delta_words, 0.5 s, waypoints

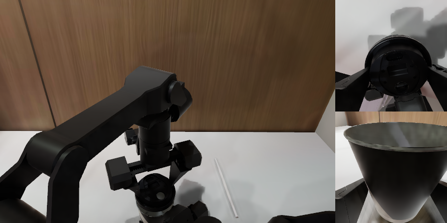R -11 508 330, -62 23 75, 78 1 63, 70. L -13 404 332, 1 100 1, 93 -1 38, 70. Camera 541, 2 53 85, 100 -4 0

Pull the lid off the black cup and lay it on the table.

R tipaway 0 close 2 L left 114 down 25 away 48 tipaway 0 close 3
